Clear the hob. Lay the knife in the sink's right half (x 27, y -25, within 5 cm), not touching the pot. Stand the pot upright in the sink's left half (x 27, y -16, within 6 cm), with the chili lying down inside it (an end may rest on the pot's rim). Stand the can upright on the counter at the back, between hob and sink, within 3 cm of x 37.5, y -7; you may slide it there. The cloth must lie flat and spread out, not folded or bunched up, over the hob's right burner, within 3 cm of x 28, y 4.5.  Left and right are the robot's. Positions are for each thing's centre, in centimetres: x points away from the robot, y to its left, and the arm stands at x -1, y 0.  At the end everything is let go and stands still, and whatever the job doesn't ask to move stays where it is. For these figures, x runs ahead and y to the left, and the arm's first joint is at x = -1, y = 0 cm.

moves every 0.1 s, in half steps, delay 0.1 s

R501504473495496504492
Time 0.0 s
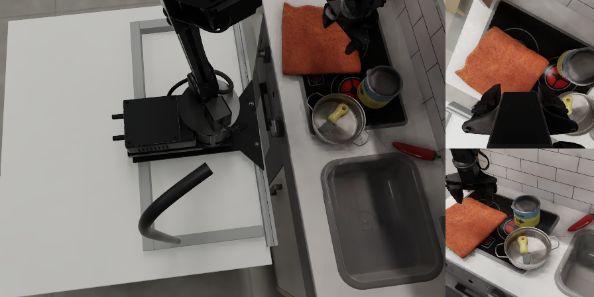C574 R552638343513598517444493582056

R501508448491494506493
R502512431490498507489
R500514427488498509492
R500512427488496509489
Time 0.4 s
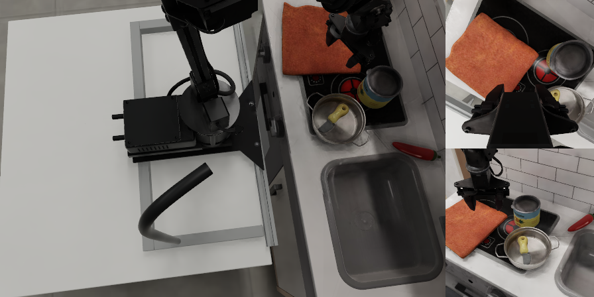C574 R553640334509599513439495579045

R500512430488496506492
R498510456492500504500
R498510463492500507500
R496512459491496508500
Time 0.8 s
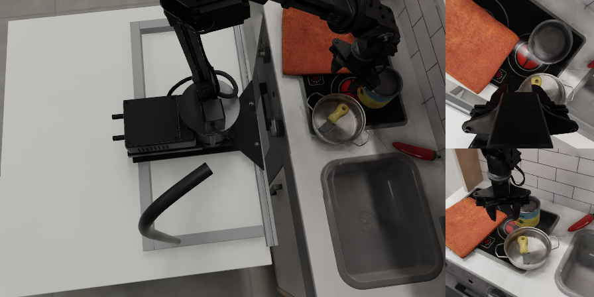C574 R553641323506600508437498577036

R499510459494498505500
R500510470495498504500
R498514479495500504500
R496518482496500505500
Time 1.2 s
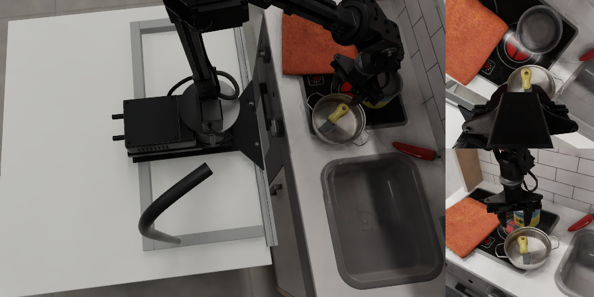C574 R554642317504600504435500576036

R496518485
R496518485496500505500
R498516486
R498516486496498502500
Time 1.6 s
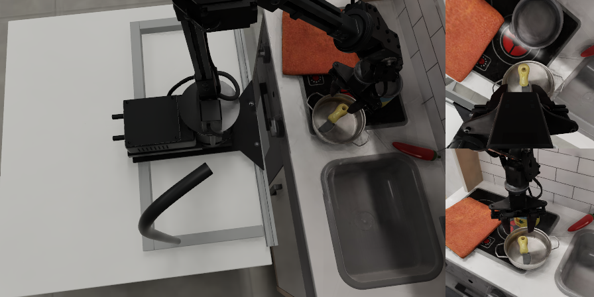C574 R553644314501600503435499576036

R497516488
R496512492
R496506495
R498506496
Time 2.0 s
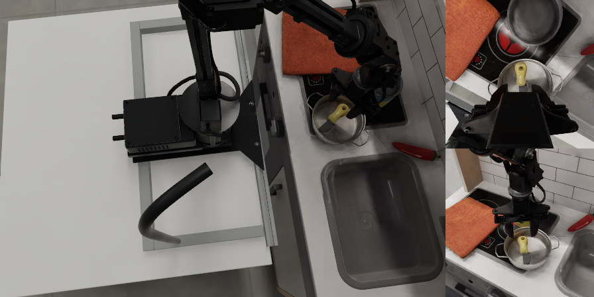C574 R553646313501600502434499575036

R500506497
R498504499
R498504499
R498504499
hold
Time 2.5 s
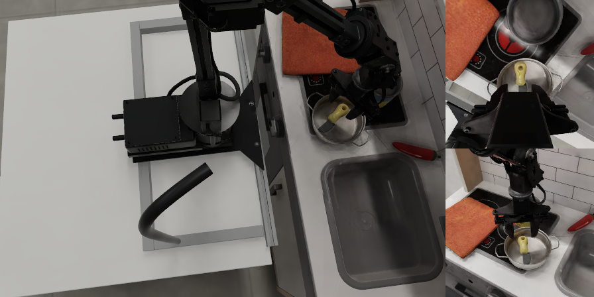C574 R553646312501600501434499575036

hold
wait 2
R500518500
R498536499
R497546500
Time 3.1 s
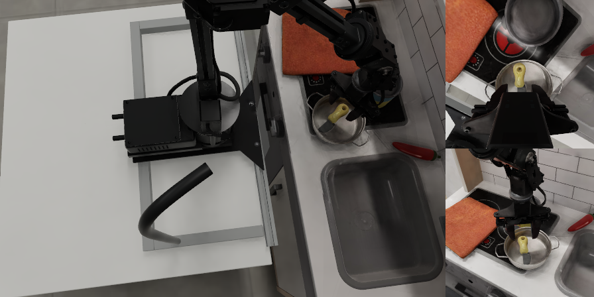C574 R553649312502600501434500575036

R497546500
R496538502
R496532502
R499518502502500501464
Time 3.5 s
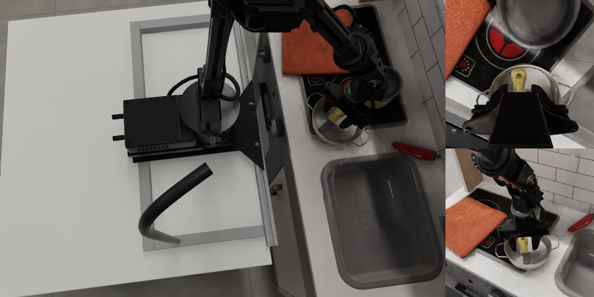C574 R553657312501600500434501575036

R499506502500500503464
R500500503500500500479
R500500503500500500481
R500498503502500501481
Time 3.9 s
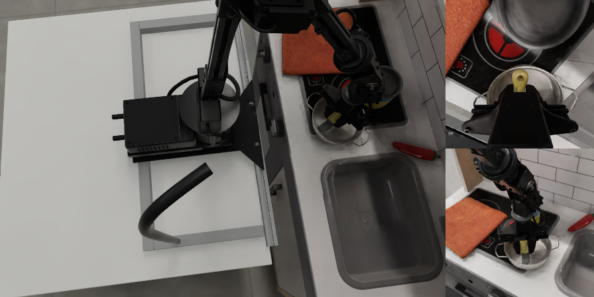C574 R553659312500600500434500575019

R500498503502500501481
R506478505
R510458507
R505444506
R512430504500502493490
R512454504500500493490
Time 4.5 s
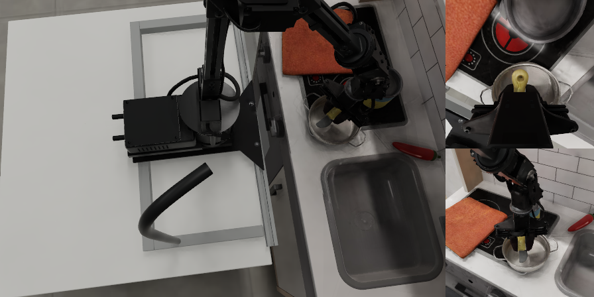C574 R551653312496600501434497575012

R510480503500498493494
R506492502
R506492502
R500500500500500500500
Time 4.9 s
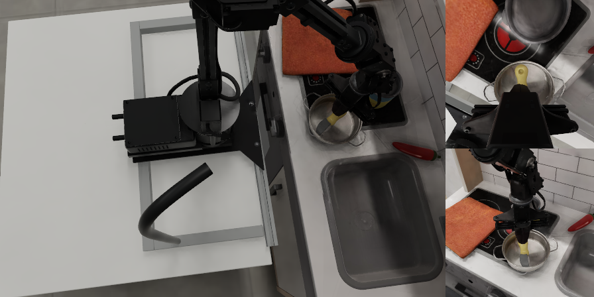C574 R552650312498600501435498576000

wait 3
R500500500500500500533
R500500500500500500533
R500500500500500500523
R500500500500500500505
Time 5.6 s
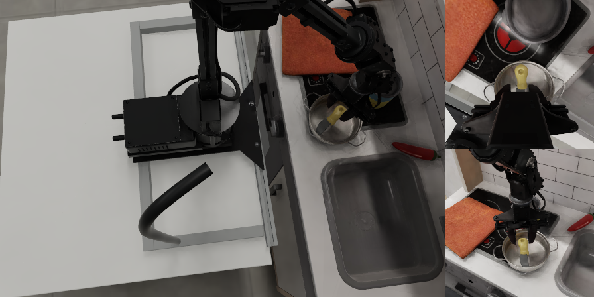C574 R552650312498600501435498576029

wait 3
R500508500500496500500
R498516499
R498518499500494500500
R498514499
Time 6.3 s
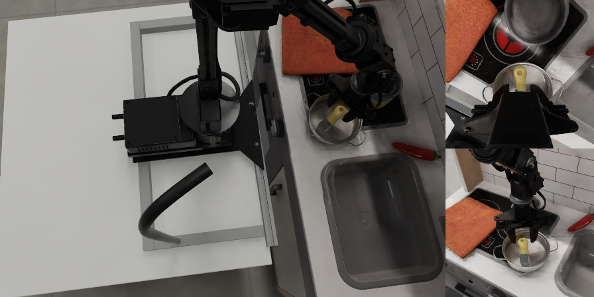C574 R553650312500600501433499575031

R496514499
R496518499500496500500
R493520500
R491520498500496503500
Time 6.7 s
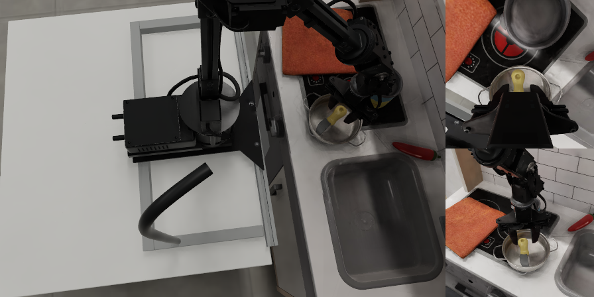C574 R554652312502600501432501573031

R493514500
R493510500
R496506499
R496506499
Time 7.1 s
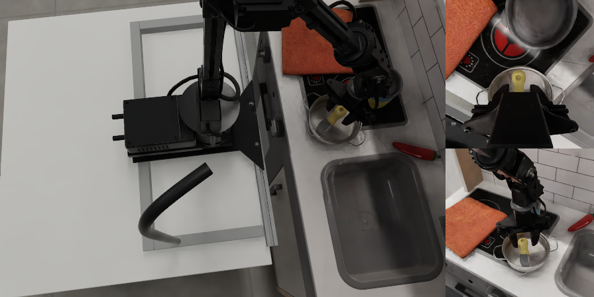C574 R554654312501600501430501572031

R496506499
R494506501
R496504499
hold
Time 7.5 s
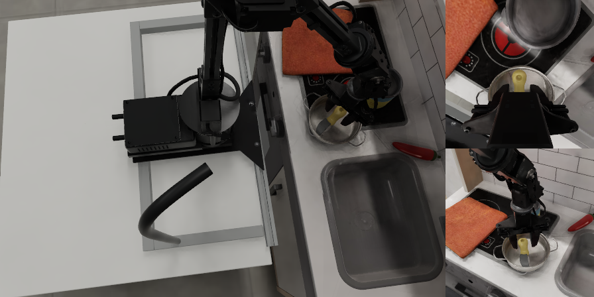C574 R553654312501600500430500571031

hold
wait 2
R500508500
R502514501
R500516503
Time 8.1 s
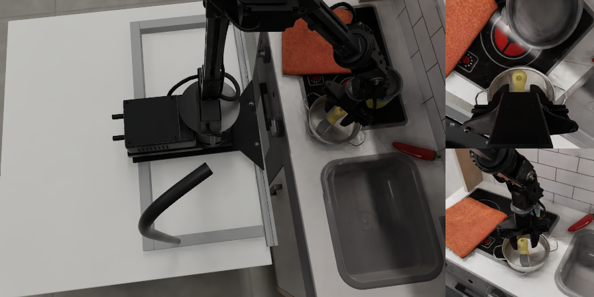C574 R553655312501600500430500571032

R499510502
R500510500
R500512500
R499516502
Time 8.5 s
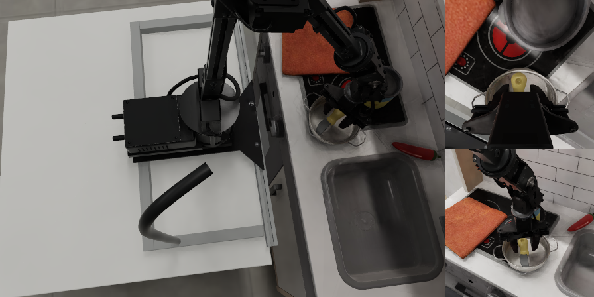C574 R553658312501600500430500571032

R500512500
R500504500500500500468
R500500500500500500468
R500500500500500500480
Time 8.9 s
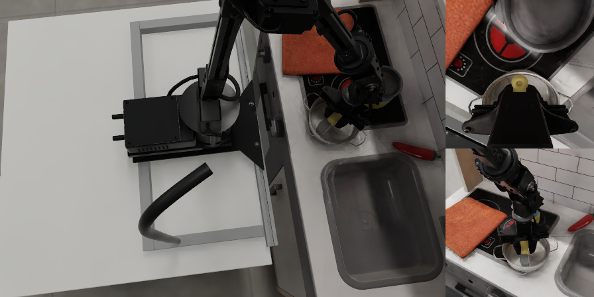C574 R553660312501600500430500571020

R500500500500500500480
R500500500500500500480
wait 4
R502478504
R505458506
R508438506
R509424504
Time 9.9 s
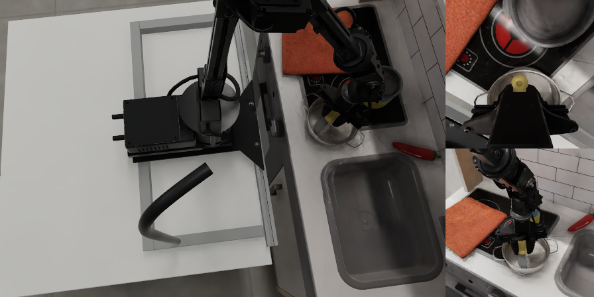C574 R551657312496600500430497571015

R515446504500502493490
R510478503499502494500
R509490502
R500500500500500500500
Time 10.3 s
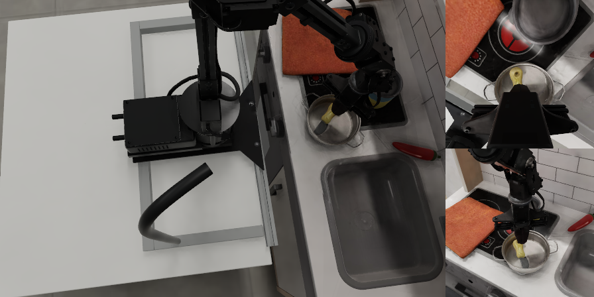C574 R552650312497600501431498572000

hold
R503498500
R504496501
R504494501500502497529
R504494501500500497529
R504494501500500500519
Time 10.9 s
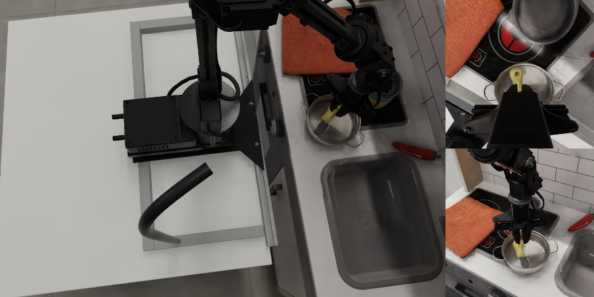C574 R552650312497600501431498572016

R503496500
hold
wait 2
R496506499500492497500
R488512499499484494500
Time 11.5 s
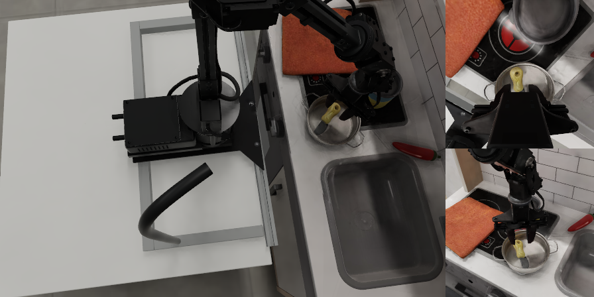C574 R552650312497600501430497572027

R484514498500486497500
R487514498500492500500
R496514499
R496518499
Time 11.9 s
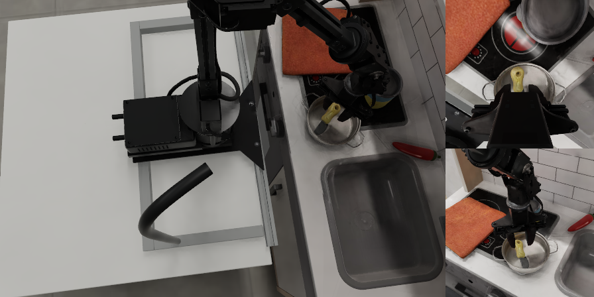C574 R551651312500600501426500567027

R493520500
R490518500
R493514500
R494508501
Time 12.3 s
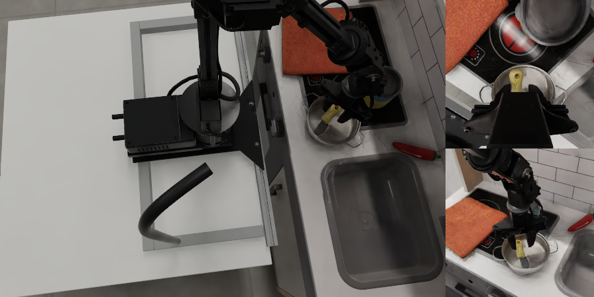C574 R551653312502600501425501567027

R493506500
R494506501
R493506500
R494506501
R496504499
hold
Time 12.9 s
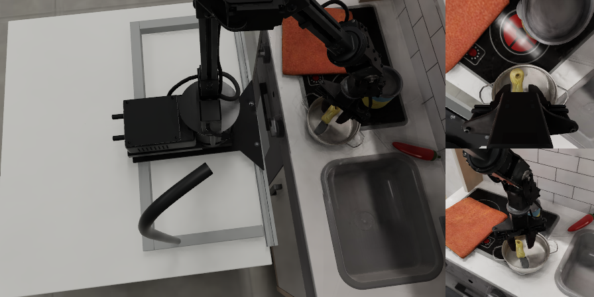C574 R551654312501600500425500566027

hold
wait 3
R497510500
R494518501
R493518500500498503500
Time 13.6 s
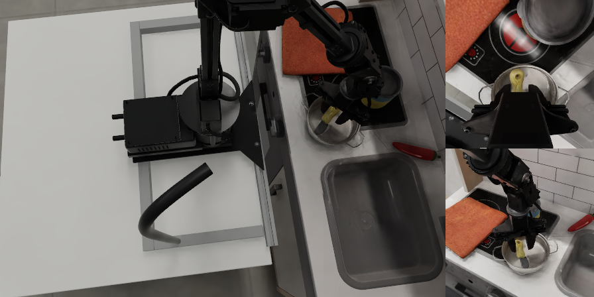C574 R551655312501600500425501566027

R496516499
R500514500
R498510499
R498510499
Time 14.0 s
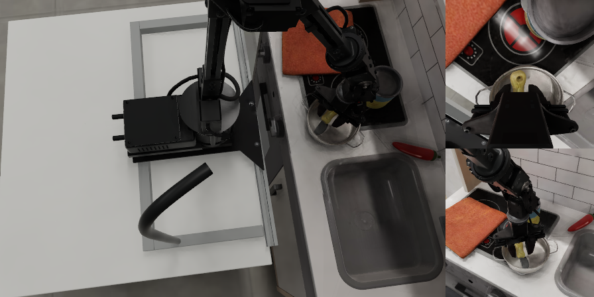C574 R550658312500600500424500565027

R500514500
R497512500
R497504500500502500495
R498502499500502500495
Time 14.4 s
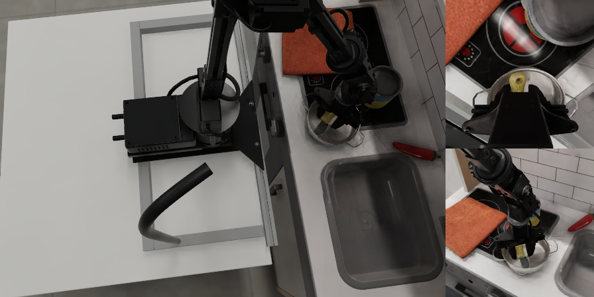C574 R550660312501600500424501564026

R498502499500500500493
R500502500500502500493
R497502500500502500493
R497502500500502500493
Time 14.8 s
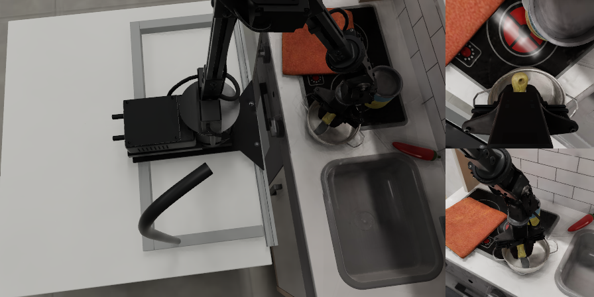C574 R550660312501600500423501564020

R498502499500500500495
R498502499500500500495
R500502500500502500506
hold
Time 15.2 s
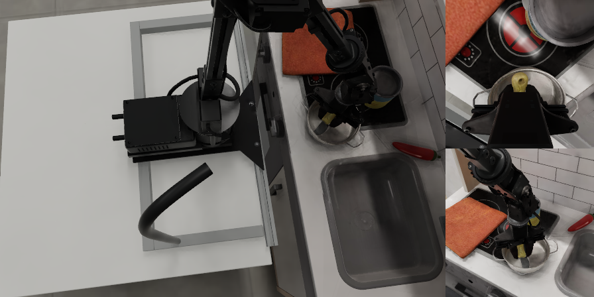C574 R550660312501600500423501564019

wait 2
R500498500
R502494501
R502492501
R503488500
R506486499
R504486501
R507488500
R507490500
R506492502
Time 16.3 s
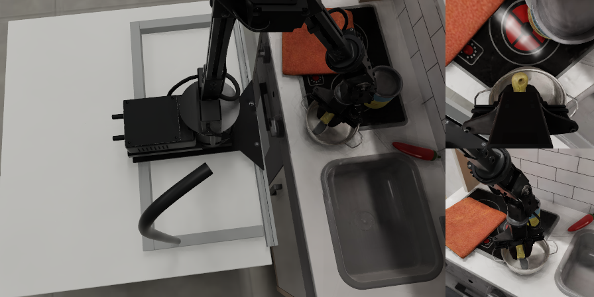C574 R549659312499600500423499564019

R506492502
R504494501
R503496500
hold
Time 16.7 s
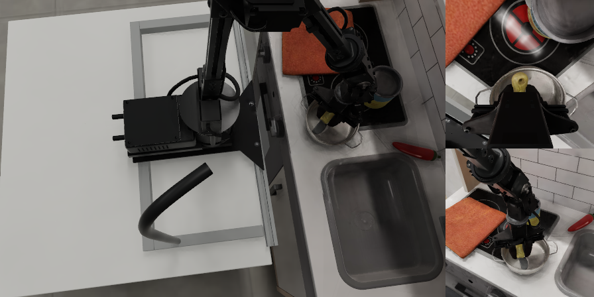C574 R549659312499600500424499565019

R504498501
R503492500
R503486500
R504482501
R506482502
